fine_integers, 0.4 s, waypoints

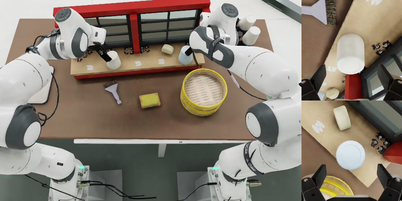R 557 -221 178, 22 26 -94, 75 -67 -1, 88. L 526 212 178, 18 -27 -95, 83 56 0, 88. Camera -175 -22 1135, 42 1 -91, 0 -100 -1
55689,-22121,17833,-26958,-12055,-4748,8760,52599,21157,17836,13355,25129,-2206,8760

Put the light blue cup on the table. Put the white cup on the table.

55567,-22046,18117,-26853,-12128,-4970,8760,52560,20746,18182,13382,24924,-2324,8760
